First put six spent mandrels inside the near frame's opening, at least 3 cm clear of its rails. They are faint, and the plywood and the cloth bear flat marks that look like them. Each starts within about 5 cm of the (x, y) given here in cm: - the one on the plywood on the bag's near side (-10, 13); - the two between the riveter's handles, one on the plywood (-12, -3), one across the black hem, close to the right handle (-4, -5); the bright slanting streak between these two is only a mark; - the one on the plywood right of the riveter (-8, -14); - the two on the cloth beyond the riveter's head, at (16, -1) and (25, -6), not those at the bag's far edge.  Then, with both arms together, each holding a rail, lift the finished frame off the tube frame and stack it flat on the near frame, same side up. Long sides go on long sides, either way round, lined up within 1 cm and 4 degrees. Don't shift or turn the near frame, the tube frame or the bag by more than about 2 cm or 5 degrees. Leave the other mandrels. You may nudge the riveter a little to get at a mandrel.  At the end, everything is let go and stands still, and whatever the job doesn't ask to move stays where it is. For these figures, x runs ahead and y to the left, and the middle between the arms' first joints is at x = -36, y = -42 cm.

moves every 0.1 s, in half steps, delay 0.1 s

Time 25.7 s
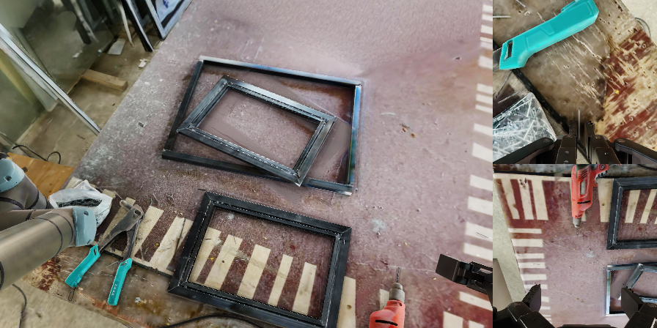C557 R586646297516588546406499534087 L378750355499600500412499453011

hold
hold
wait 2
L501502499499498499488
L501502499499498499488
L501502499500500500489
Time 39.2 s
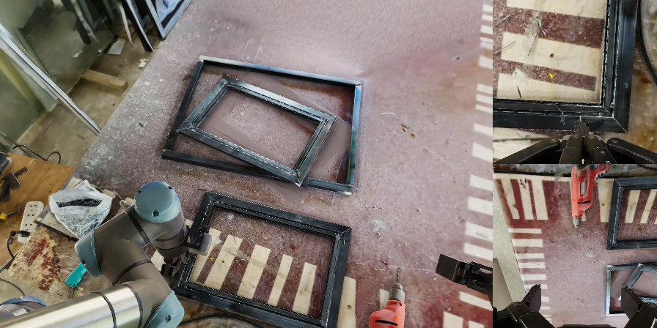C557 R586646297516588546406499534087 L467737335501600500476500403000

L613534508499506501499
L595548507
L557556503
L535550501
L511532500500500500514
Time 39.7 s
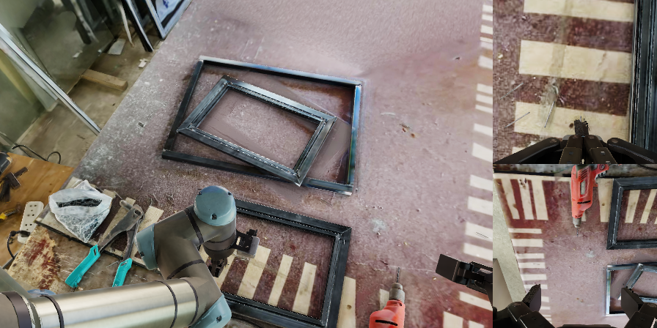C557 R586646297516588546406499534087 L486746337500600500473500404000

L501518499501500501511
L496506499501500501510
L496504499
hold
hold
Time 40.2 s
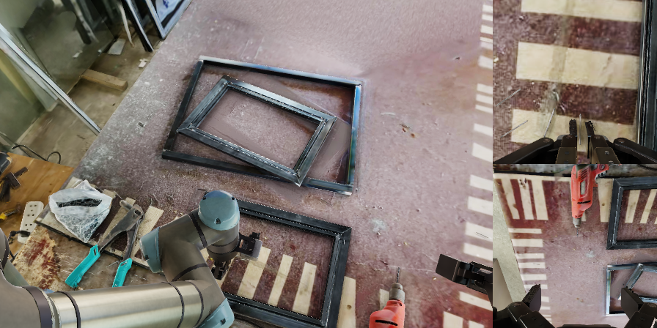C557 R586646297516588546406499534087 L487749336500600500473500404011

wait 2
L490480499
L482458499500502500500
L445440493499504499500
L414440491499506499500
L375458484500508500500
L361476484501508499500
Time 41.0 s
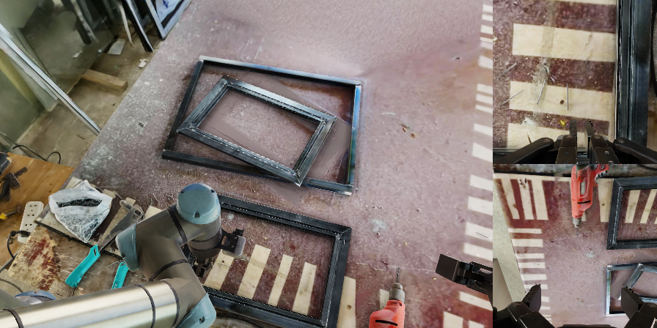C557 R586646297516588546406499534087 L472738334500600500470500405011

L351494482501508499500
L351498482500508500500
L367508484500508500500
L383514485
L422524490
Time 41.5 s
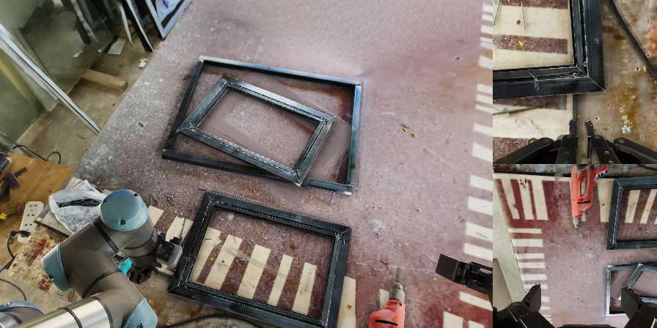C557 R586646297516588546406499534087 L438739330500600500464500407011

L452528495
L482520499
L493508499
hold
hold
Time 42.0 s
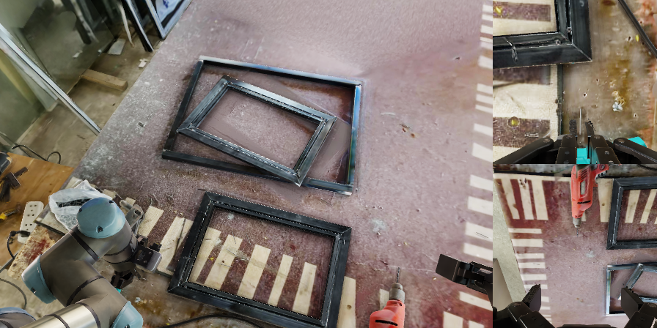C557 R586646297516588546406499534087 L434742330500600500464500407011

L500510500
L500522500
L499530499
L499528499
L499522499
L500520500
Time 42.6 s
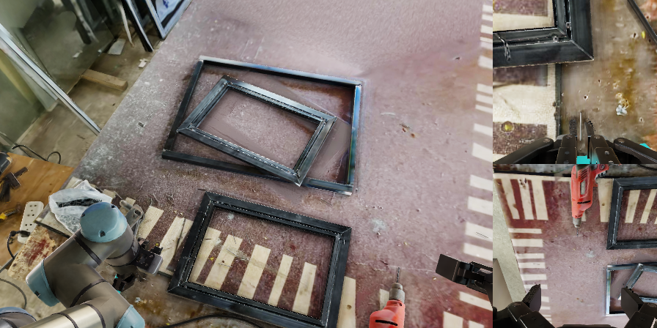C557 R586646297516588546406499534087 L434748329500600500464500407011

L500512500
L500510500
L500504500
L500504500
hold
